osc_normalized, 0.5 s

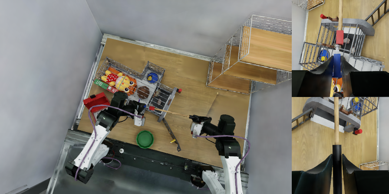R 292 -154 223, 31 76 -57, 88 1 48, 18. L 290 131 231, 31 -83 -46, -86 -4 -50, 14. Camera 172 93 1117, 19 4 -98, 23 -97 0

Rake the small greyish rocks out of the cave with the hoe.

[0.001, -0.017, -0.003, -0.033, 0.000, -0.038, 1.00, 0.017, -0.005, -0.001, 0.048, -0.001, 0.072, 1.00]
